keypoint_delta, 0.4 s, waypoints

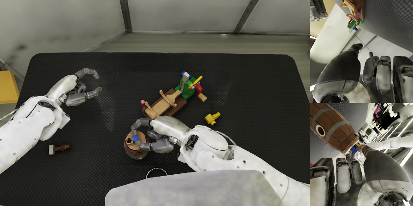R -59 641 181, -85 50 -19, 22 0 -98, 13, tips -37 -86 195, -35 -104 195, -18 -77 99, 1 -78 93, 19 -85 82. L -196 638 371, 82 49 28, -32 -2 95, 36, tips -49 76 197, -47 120 198, -21 74 101, -1 77 95, 18 83 84. Camera 786, 0 91 42, 100 0 0

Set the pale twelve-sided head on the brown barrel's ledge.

R500505500503500487497500513t500500500i500500500 L500500500498500505501500496t500500500i500500500l500500500
